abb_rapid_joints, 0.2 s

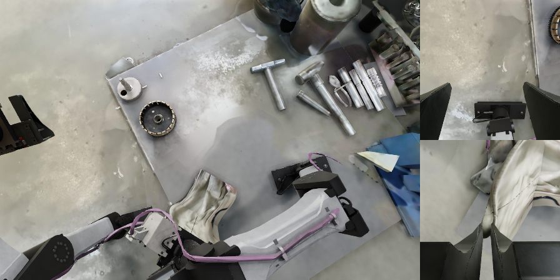R joints 99 116 127 -81 5 57, -83 93 236, 4 36 -93, 67 -70 -24, 9. L joints 11 88 114 -90 5 9, 281 378 308, 45 0 -89, 1 -100 0, 87. Camera 73 -3 784, 18 -5 -98, -27 -96 0
T_ROB_R: MoveAbsJ [99.1,115.8,127.3,-81.0,5.3,56.6], vmax, fine, tool0;
T_ROB_R: g_MoveTo 9.0;
T_ROB_L: MoveAbsJ [11.3,88.4,114.4,-89.5,4.7,9.3], vmax, fine, tool0;
T_ROB_L: g_MoveTo 87.0;

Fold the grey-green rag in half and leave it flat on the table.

T_ROB_R: MoveAbsJ [101.4,122.2,126.6,-78.5,9.8,58.8], vmax, fine, tool0;
T_ROB_R: g_MoveTo 0.0;
